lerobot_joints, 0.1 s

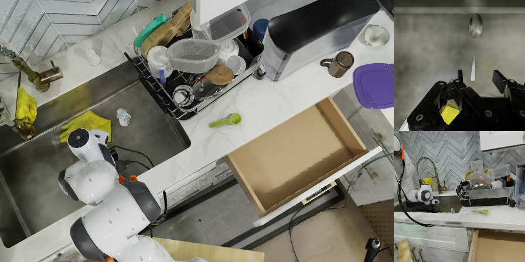R joints 42 28 0 -129 1 152 4, 369 347 74, -9 -6 -99, -61 80 0, 57. Camera 151 -42 1692, 25 4 -97, 15 -99 0
{"j1.pos": 42.4, "j2.pos": 28.0, "j3.pos": 0.0, "j4.pos": -128.8, "j5.pos": 1.4, "j6.pos": 151.9, "j7.pos": 3.6, "grip.pos": 65}

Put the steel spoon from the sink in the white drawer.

{"j1.pos": 42.6, "j2.pos": 31.6, "j3.pos": 0.1, "j4.pos": -128.3, "j5.pos": 1.1, "j6.pos": 155.2, "j7.pos": 3.7, "grip.pos": 28}
